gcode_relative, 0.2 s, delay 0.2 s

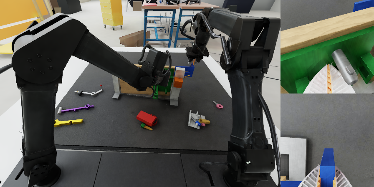R 503 -271 168, 23 -2 -97, -8 -100 1, 12. L 402 -99 162, 82 -39 -42, -44 -90 -1, 0. Camera -123 -2 487, 76 2 -65, 2 -100 0

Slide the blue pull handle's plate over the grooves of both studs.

T1 G91 G1 X-0.1 Y0.3 Z0.2 A0.0 B0.1 C0.2 S0.0
T2 G91 G1 X0.2 Y0.1 Z0.3
